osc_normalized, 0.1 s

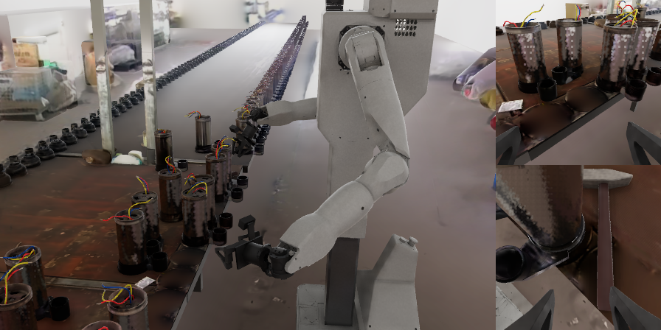R 497 -306 133, 46 43 -78, 68 -73 0, 46. L 401 630 166, 75 -65 -15, -66 -76 0, 89. Base. Camera 219 1882 879, 10 -93 -34, -99 -10 0

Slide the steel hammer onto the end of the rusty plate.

[0.000, 0.000, 0.000, 0.000, 0.000, 0.000, -0.05, 0.000, 0.000, 0.000, 0.000, 0.000, 0.000, -0.98, 0.030, -0.012, 0.000]
